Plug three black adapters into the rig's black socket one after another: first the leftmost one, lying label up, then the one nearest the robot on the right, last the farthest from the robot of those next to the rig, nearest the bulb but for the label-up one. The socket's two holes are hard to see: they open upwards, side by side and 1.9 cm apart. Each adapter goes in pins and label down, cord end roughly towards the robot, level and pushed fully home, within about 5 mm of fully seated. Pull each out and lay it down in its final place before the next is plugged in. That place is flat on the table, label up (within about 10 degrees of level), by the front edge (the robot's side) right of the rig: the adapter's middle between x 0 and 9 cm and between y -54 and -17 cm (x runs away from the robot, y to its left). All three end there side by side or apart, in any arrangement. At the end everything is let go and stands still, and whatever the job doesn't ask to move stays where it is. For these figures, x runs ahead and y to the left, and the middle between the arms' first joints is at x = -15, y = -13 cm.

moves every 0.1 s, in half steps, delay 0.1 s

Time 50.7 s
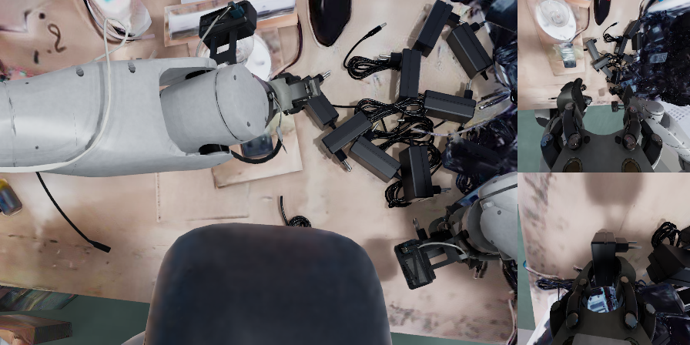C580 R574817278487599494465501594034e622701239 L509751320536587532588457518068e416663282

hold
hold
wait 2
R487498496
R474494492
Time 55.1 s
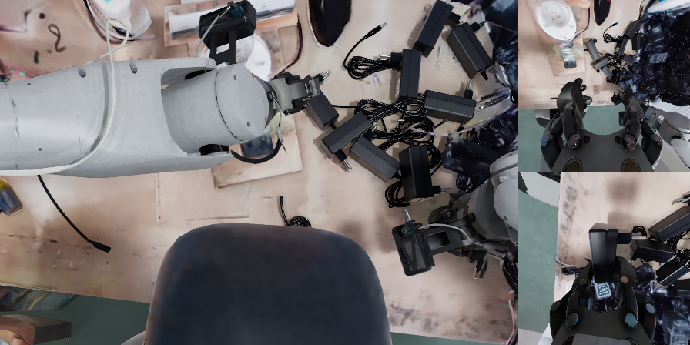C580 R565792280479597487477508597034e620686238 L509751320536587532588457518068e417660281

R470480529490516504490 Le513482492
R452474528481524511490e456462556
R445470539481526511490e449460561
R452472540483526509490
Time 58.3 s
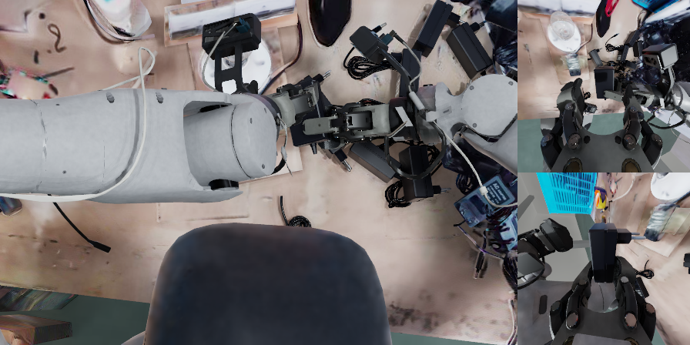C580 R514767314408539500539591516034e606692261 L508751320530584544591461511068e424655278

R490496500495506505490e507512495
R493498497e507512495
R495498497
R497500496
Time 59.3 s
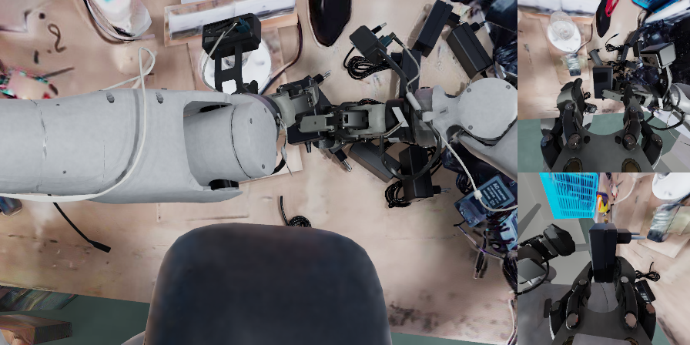C580 R513767314407537502537592513034e607694261 L509753321531584545591461511068e425656279

L510550523
L509540519
L508528513
L506524511
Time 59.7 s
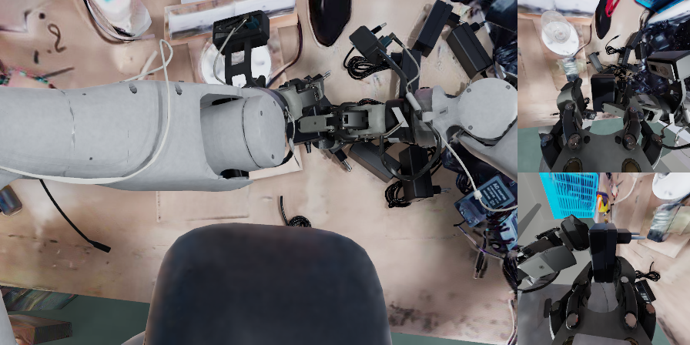C580 R513767314407537502537592513034e607694261 L511761324530584545591461511068e429660283

L506520511
L506520509
L505516507
L503514508
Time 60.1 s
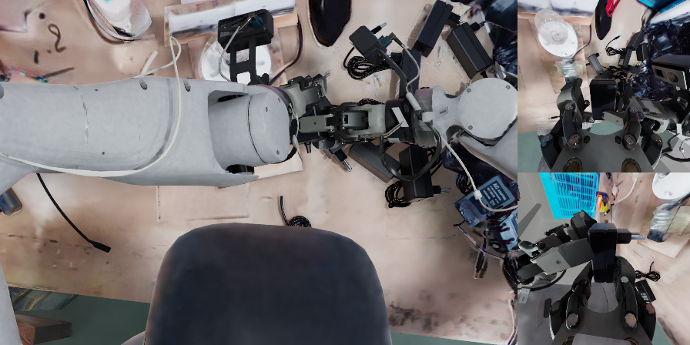C580 R513767314407537502537592513034e607694261 L512764326530584545591461511068e431663285

L503512508
L505512507
L505512505
L503508504500500500460
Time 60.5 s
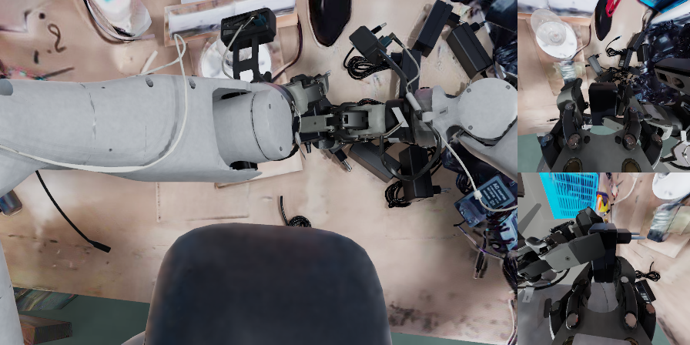C580 R513767314407537502537592513034e607694261 L513766328530584545591461511068e432664285

L500504502500500500460
L500502502500500500460
L502500502500500500460
L502500502500500500460
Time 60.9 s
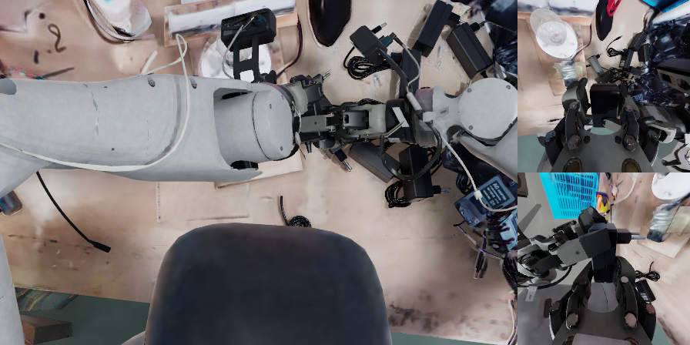C580 R513767314407537502537592513034e607694261 L513767328530584545592462511052e433665286

L502500502500500500460
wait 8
R498498498500500500514
R498498498500500500511
R498498498500500500508
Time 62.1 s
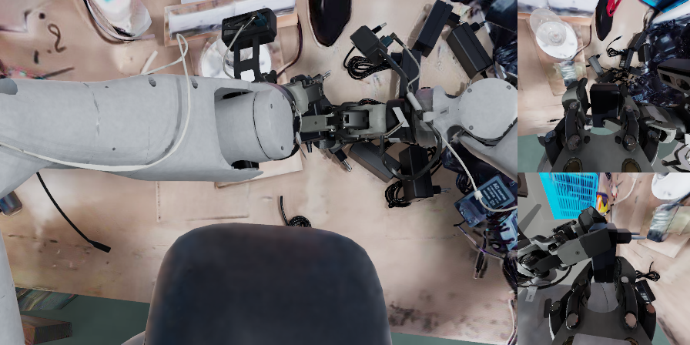C580 R513767313407537502537592513043e607694261 L513767328530584545592462511052e433665286

hold
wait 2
R529490502
R557480499
R571474503
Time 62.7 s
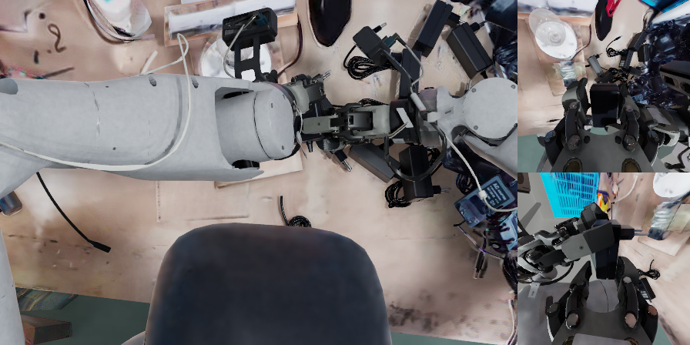C580 R517764313407537501537592513043e609693258 L513767328530584545592461511052e433665286

R547484505
R529488506497510505526e524510472 L485522482498500511490
R524488500493516507526 L472542466497500521490
R524488496493518509516 L471548460495502521490
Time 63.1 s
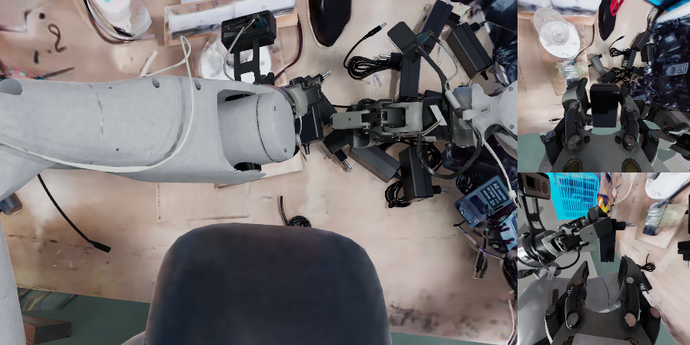C580 R525761314407535506536593509066e614693252 L510771325524587544594468512052e435665286

R508492497491520509500 L472548462495502521490
R495496497490524512500 L465550461496500525490
R493498493489520510500 L469548460496500523490
R495502493489518510500 L472548464495502521490
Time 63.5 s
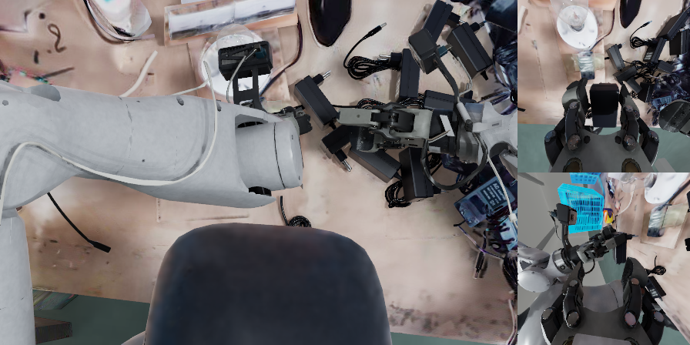C580 R525759313406529518530596498069e618695246 L504780317510591541598484513052e442667287

R493500495489522510500 L470554464495502521490
R493502491489520510500 L473552468495500519490
R493502491491516509500 L482548478494500511490e536516500
R495502495493514507500 L493542491493500505490e528514500
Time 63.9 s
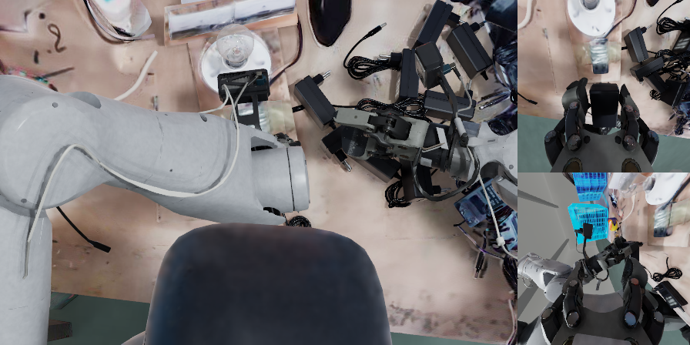C580 R524759314408524530522597489069e620697243 L500790311499593537599496512052e448671287

R495504493493510505500 L491534497495500505490
R497504494495508505500e508514485 L494528499496500503490
R497504496497508505500e508514487 L495524497496500501490
R499502496496508503500 L498520498496500501490
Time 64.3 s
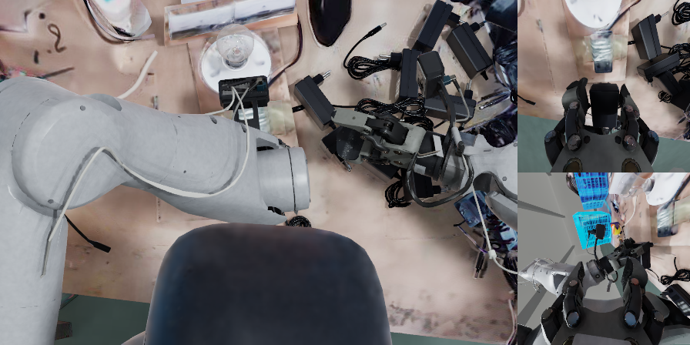C580 R523759313409522536518597485069e621698241 L499796310497594534599498512052e451674288

R497500496496504503500 L498516498
R498500498498504502500 L496514499498500502490
L498510498
R495500495493512507500 L498506500
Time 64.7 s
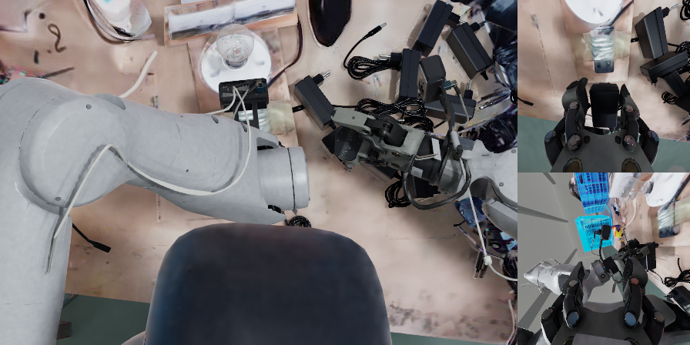C580 R522759313410522538517597483069e622699239 L499799310497595532599499512052e452676288

R491500495488524512500
R491502491489518510500
R494504491495506505500
R501502496
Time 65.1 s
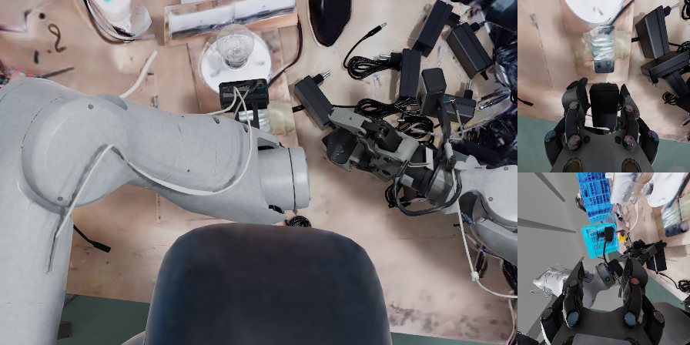C580 R521758313414519547509597477069e622700238 L498799310497595532599499512052e452676289

R502502498
hold
R500504498
R500504498
hold
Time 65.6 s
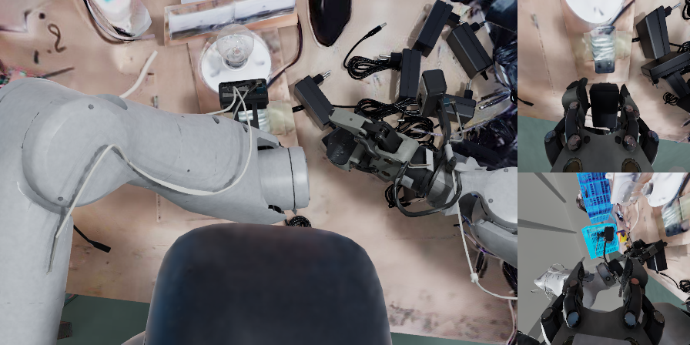C580 R521759313414519547508597476069e622700237 L498799310496595532599500512052e452676289

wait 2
L499500504
L500502510
L498504512
L496504513
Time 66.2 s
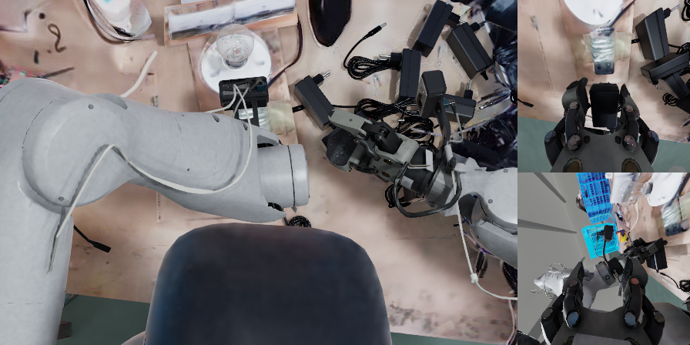C580 R521759312414519547508597476069e622700238 L498800312497595533599499512052e452677289

L496504513
L496502513
L496502513
L496504513500498500490
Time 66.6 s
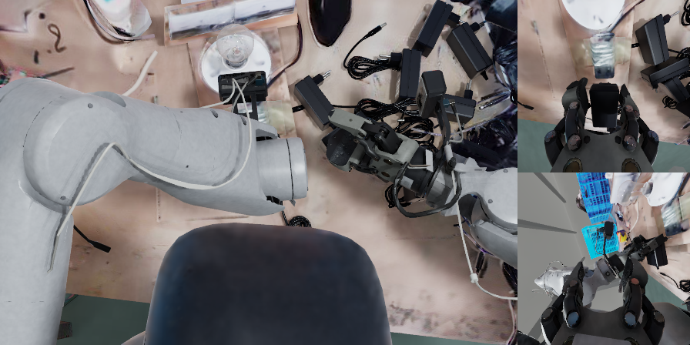C580 R521759312414519547508597476069e622700238 L498800314497595532599499512052e452678289

L496504513
L496504513
L496502513e508498497
L496502511e508498497
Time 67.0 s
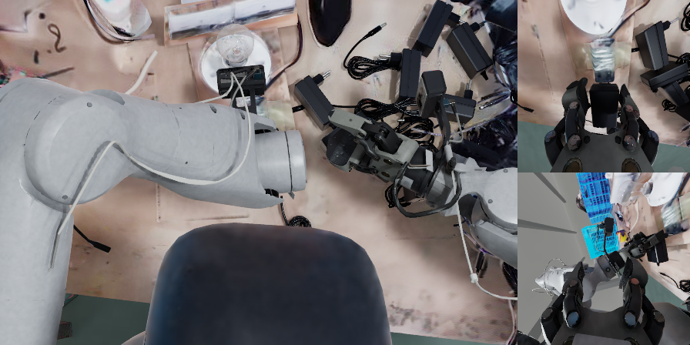C580 R521759312414519547508597476069e622700238 L497802316497595532599499512052e452678289

L500502510
L500506510
L501508504
L500508500
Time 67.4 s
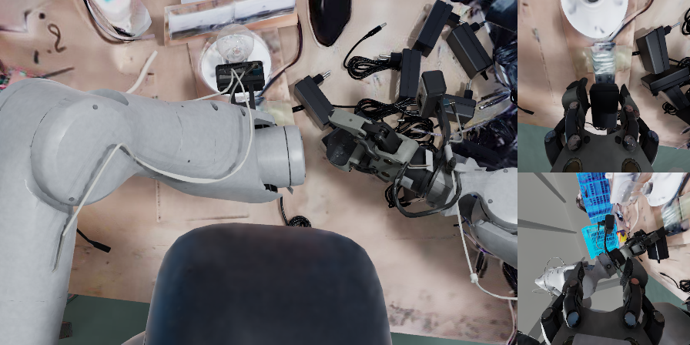C580 R521759312414519547508597476069e622700238 L497803318496595532599500512052e453679289

L500508500
L500508500
L500510498
L500508498
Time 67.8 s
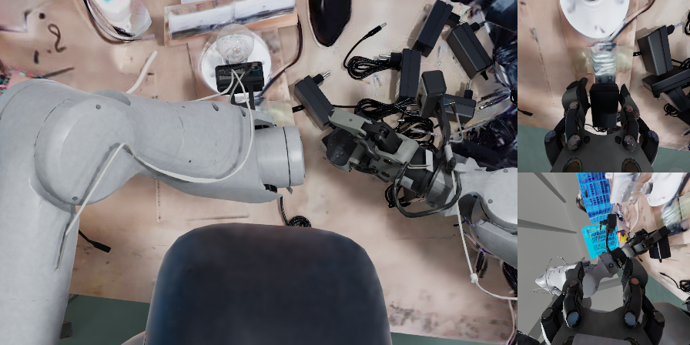C580 R521759312414519547508597476069e622700238 L497804318496594533599500512052e453680289

L500510498
L500510498
L502508498
L502508500
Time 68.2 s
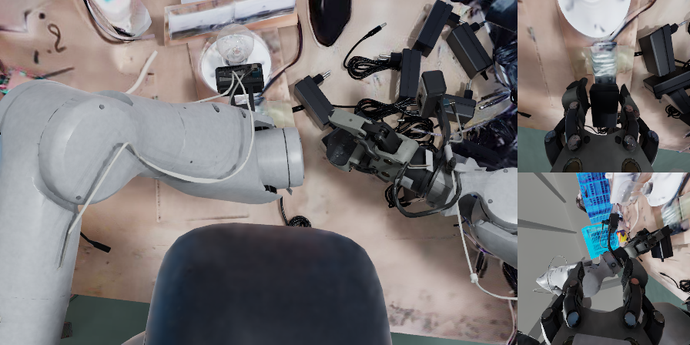C580 R521759312414519547508597476069e622700238 L497806318496594533599500512052e453681290

L502510500
L500510498
L500508498
L500508498
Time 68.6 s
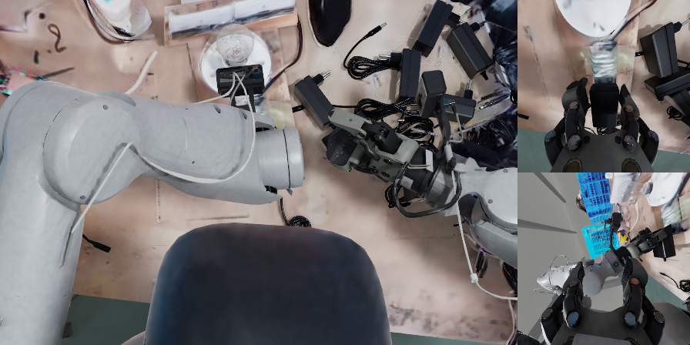C580 R521759312414519547508597476069e622700238 L497807318496594533599500513052e454683290

L500508498
L500510498
L500500500
hold
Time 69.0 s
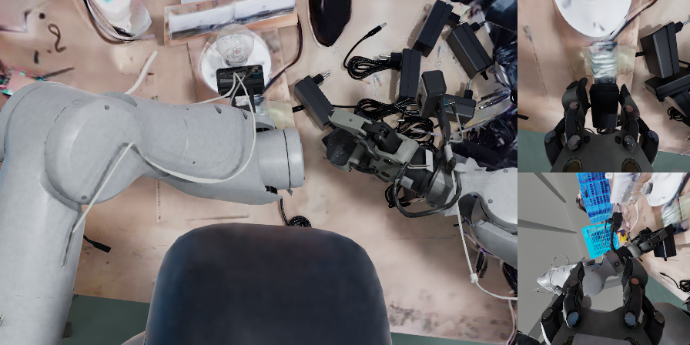C580 R521759312414519547508597476069e622700238 L497808318496594533599500512053e454683290

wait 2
L500490500
L500478500
L500460500502500500490
L500450500506500501490
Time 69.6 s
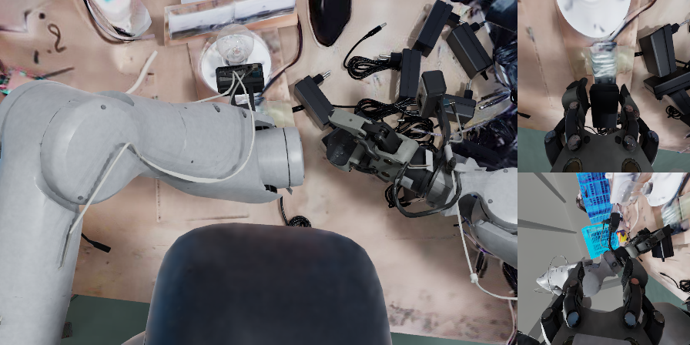C580 R521759312414519547508597476069e622700238 L497804318496594533599499512052e452679289

L499436504513498492490
L499428508516496483490
L495452507511498490490
L497478507503498481490
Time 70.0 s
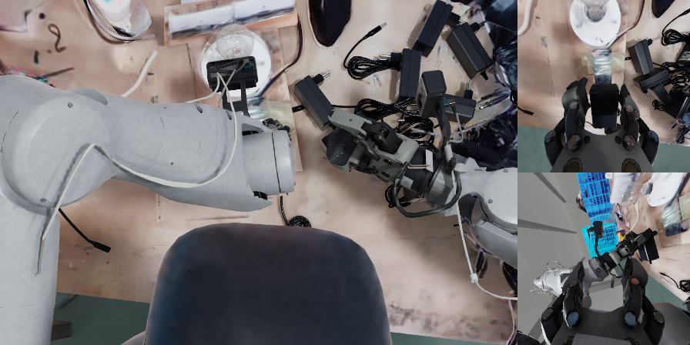C580 R521759312414519547508597476069e622700238 L496792319502591541599492514052e446672288

L495488509501494467490
L484488515503492465490
L486488512501492465490
L485490510500492464490
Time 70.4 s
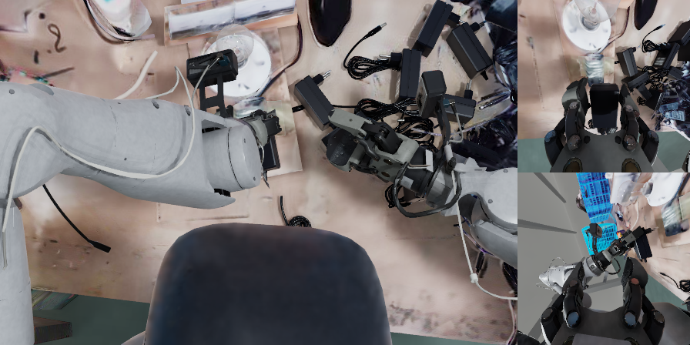C580 R521759312414519547508597476069e622700238 L496790322523587543593467517052e434671289

L485490510500492464490
L483494509499492466490
L487492510501492465490
L487492510500492464490
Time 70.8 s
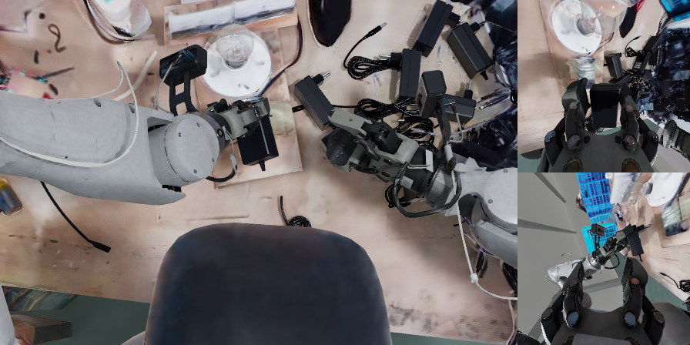C580 R521759312414519547508597476069e622700238 L495787325544577546579442521052e419675288

L487492508500494464490
L483494511501492465490
L485494510498492464490
L486492512498492464490
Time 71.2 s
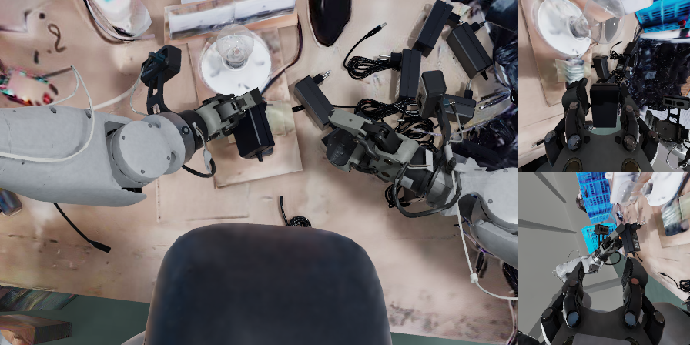C580 R521759312414519547508597476069e622701238 L494784327562562548559423523052e408682286

L484492517501492465490
R482512503 L486492514501492465490
R462526504 L486492514500492464490
R450532502 L488492514502492463490
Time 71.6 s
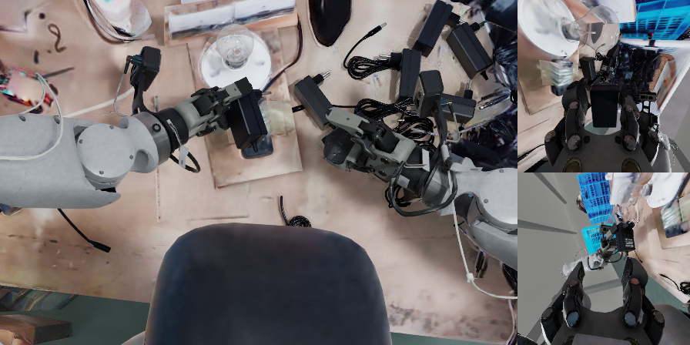C580 R518761313415519548508597476069e621701242 L492782330574543552535410525052e400690284

R450532502 L488492514501492465490
R454530501 L490494512499494468490
R462524500 L490494514502494471490
R468520501e483522523 L490496512501494478490e477548481
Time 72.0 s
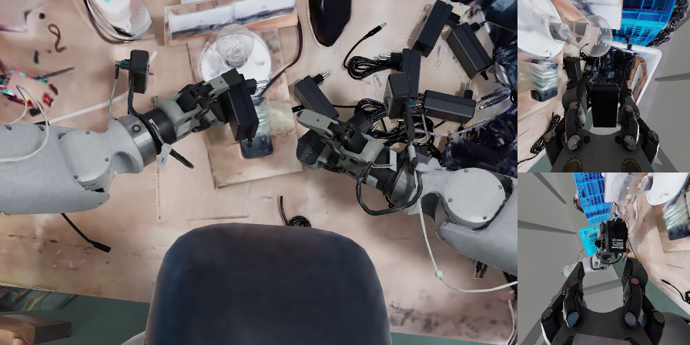C580 R509767314414519548508597476069e616704250 L490779333580523556511404524052e396699282

R482510501e491516509 L495498507500496488490e475536480
R486508500 L495496507500496490490
R485508504 L497494507500498488490
R484508502 L495496507500496488490
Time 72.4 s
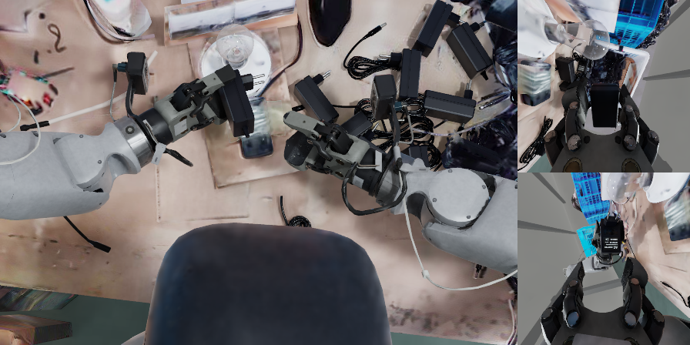C580 R506769314414519548508597476069e614706253 L489779334581516557502403525052e392706279

R486506502 L495496507500496490490e483530482
R488506502 L497496505501498492490e480532477
R486506502 L493496507500496490490
R488506502 L497496505500498490490
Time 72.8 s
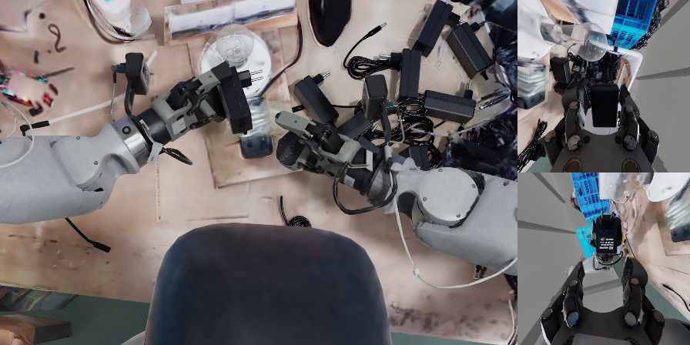C580 R504771315414519548508597476069e612707256 L489778334580510559494403524052e391711277

R490502500 L499498504501498494490
R496500501 L501498504e490516487
L500496502e488512488
L496496503
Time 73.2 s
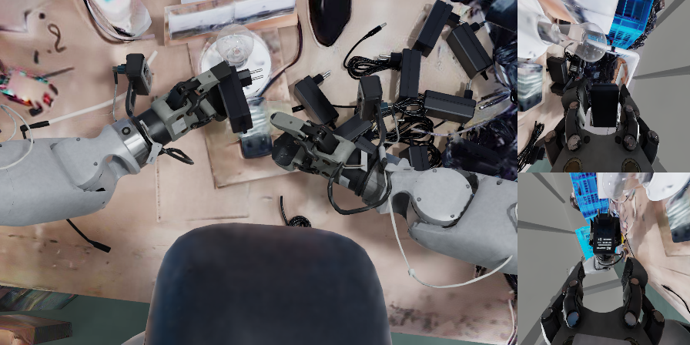C580 R503772315414520548509597476069e611708257 L488778335580508559492403524052e390713276

hold
hold
hold
hold
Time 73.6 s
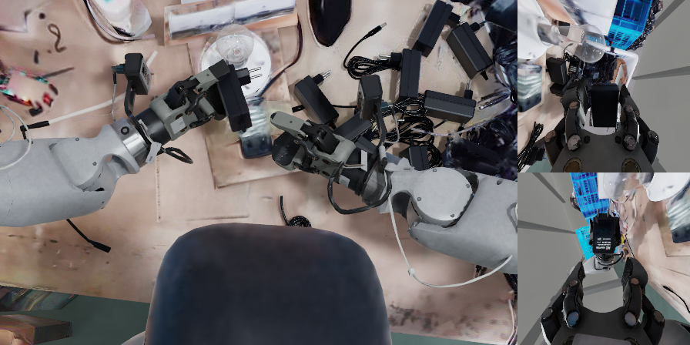C580 R503772315414519547508597476069e611708257 L489777335580507559492403523052e390714275

hold
hold
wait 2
R476504512
R457508521
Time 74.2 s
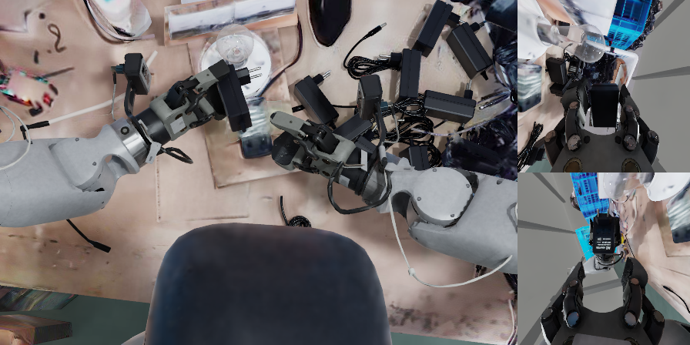C580 R501772316414519548508597476069e609709258 L488778335580507559492403524052e389714275

R452508520
R462510516
R473508510502500500500
R479506509
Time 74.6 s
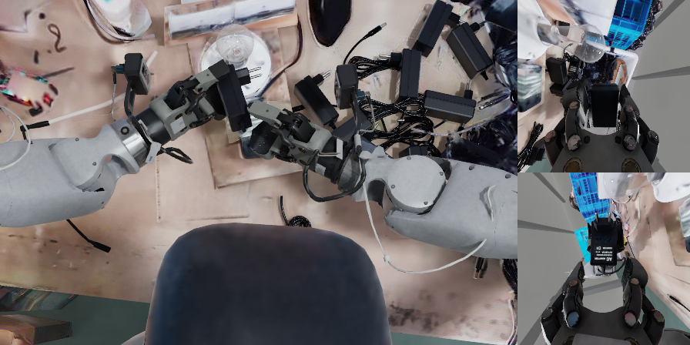C580 R493773320414519548508597477069e604711263 L488778335580507559492403524052e389714275

R483504509
R485504508e492514503
R487504506e494514503
R487504508
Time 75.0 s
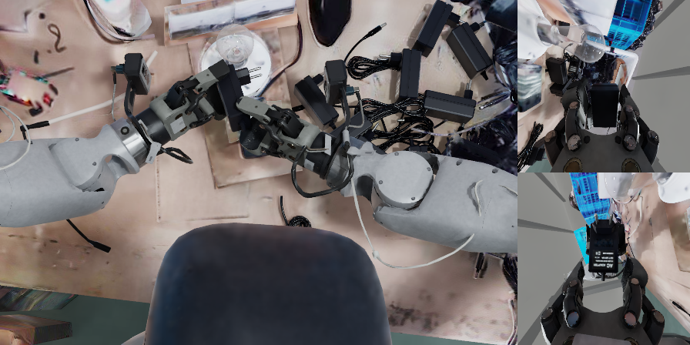C580 R490774321414519548508597477069e602713265 L488778335580507559492403524052e389714275

R487504508
R487504508
R492504503
R498502502500500500460
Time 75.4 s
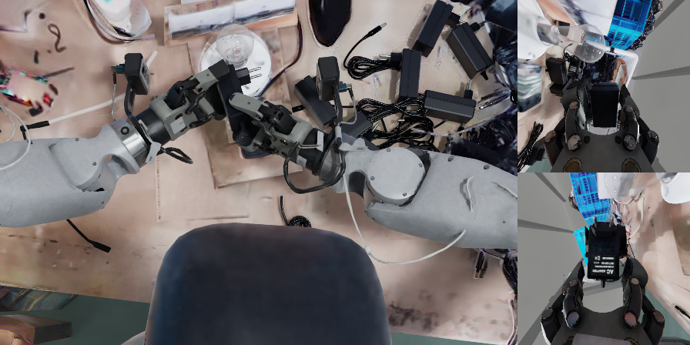C580 R488774322414518548508597477069e600714266 L488778335580507559492403524052e389714275

R500502500500500500460
R500502500500500500460
R500502500498500500460
R500502500498500500460
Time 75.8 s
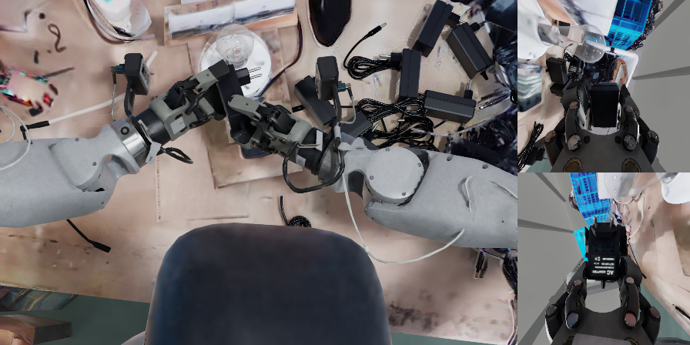C580 R488775322414518547508597477053e600714266 L488778335580508559492403524052e389714275

R500502500500500500460
hold
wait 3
L500500502500500500517
L500500500500500500517
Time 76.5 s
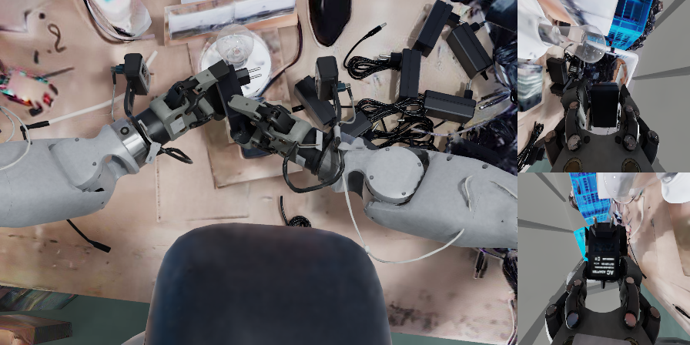C580 R488775322414518547508597477053e600714266 L488778335580508559492403524054e389714275

L500500500500500500514
hold
hold
hold
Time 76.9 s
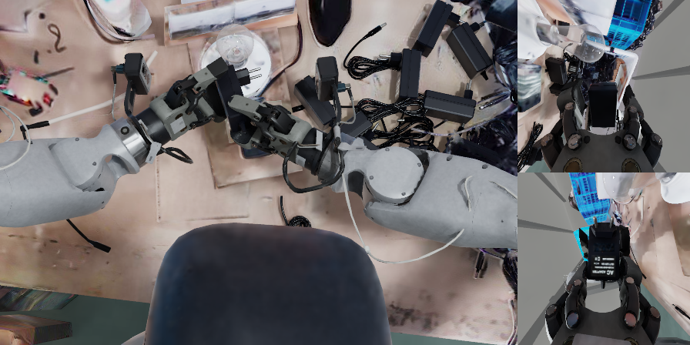C580 R488775322414518547508597477053e600714266 L488778335580507559491403523067e388713274

hold
L479500485
L459496472
R526498484505500493490 L453496469
R552498468510500488490 L459494470e459500456
R552498472509500491490 L470496476e465506459
